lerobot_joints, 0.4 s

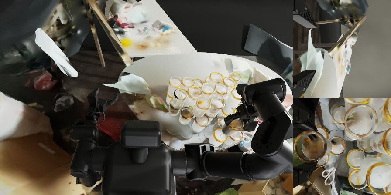R joints -18 -150 26 -114 -117 66 28, 243 -502 216, 1 0 -100, 9 -100 0, 83. L joints 6 7 14 -157 13 71 -10, 479 235 159, 96 -14 -26, -14 -99 1, 108. Camera -168 -27 1103, 53 1 -85, 3 -100 1
{"right_j1.pos": -18.4, "right_j2.pos": -149.6, "right_j3.pos": 26.4, "right_j4.pos": -114.0, "right_j5.pos": -116.7, "right_j6.pos": 65.5, "right_j7.pos": 27.7, "right_grip.pos": 77, "left_j1.pos": 6.2, "left_j2.pos": 7.5, "left_j3.pos": 13.9, "left_j4.pos": -157.1, "left_j5.pos": 13.1, "left_j6.pos": 70.6, "left_j7.pos": -9.6, "left_grip.pos": 100}

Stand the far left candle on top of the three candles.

{"right_j1.pos": -18.4, "right_j2.pos": -149.6, "right_j3.pos": 26.4, "right_j4.pos": -113.9, "right_j5.pos": -116.7, "right_j6.pos": 65.5, "right_j7.pos": 27.7, "right_grip.pos": 94, "left_j1.pos": 6.2, "left_j2.pos": 7.5, "left_j3.pos": 13.9, "left_j4.pos": -157.1, "left_j5.pos": 13.1, "left_j6.pos": 70.6, "left_j7.pos": -9.6, "left_grip.pos": 100}
